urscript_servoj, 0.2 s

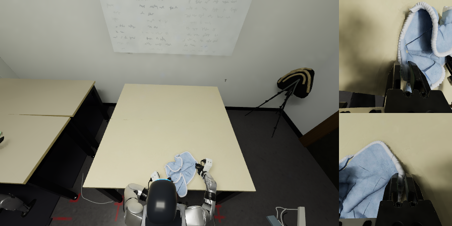R joints -19 -27 -24 -3 44 59 9, 336 -241 15, 80 20 -57, -4 -92 -38, 10. L joints -57 30 -96 -34 -91 -63 79, 227 -28 16, 64 -34 -69, 38 -64 67, 13. Camera -57 -2 1018, 67 -2 -74, 0 -100 3
servoj([-0.3380, -0.4717, -0.4202, -0.0489, 0.7704, 1.0365, 0.1599]) # right
rq_move(225) # right
servoj([-0.9925, 0.5296, -1.6837, -0.5853, -1.5935, -1.1058, 1.3827]) # left
rq_move(216) # left

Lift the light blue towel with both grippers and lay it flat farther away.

servoj([-0.3292, -0.4393, -0.4546, -0.1498, 0.8178, 1.1411, 0.0714]) # right
rq_move(255) # right
servoj([-1.0427, 0.4839, -1.6571, -0.5757, -1.5927, -1.0934, 1.4829]) # left
rq_move(255) # left
